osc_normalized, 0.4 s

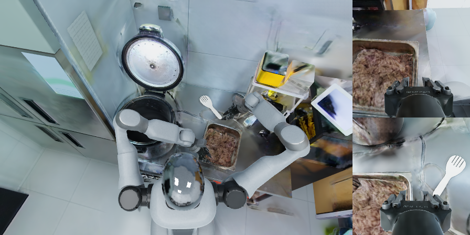R 553 -316 201, 20 41 -89, 92 -40 2, 37. L 264 -196 146, -17 -55 -82, -96 28 1, 35. Camera -149 11 1374, 52 0 -85, -3 -100 -2

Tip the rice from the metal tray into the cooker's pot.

[-0.068, -0.128, -0.242, -0.112, 0.077, 0.020, 0.29, -0.008, -0.031, -0.078, 0.035, -0.031, -0.056, 0.34]
